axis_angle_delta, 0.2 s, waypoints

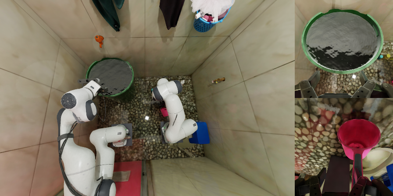R 258 -263 216, -59 -10 -80, 24 -97 -5, 65. L 351 340 812, 48 1 -88, 3 -100 0, 87. Camera 69 -5 1544, 25 -3 -97, -6 -100 2

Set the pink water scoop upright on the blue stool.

right position: -0.1 -1.0 -0.6; rotation: -0.96 0.20 0.21 3.0; gripper: 6.5
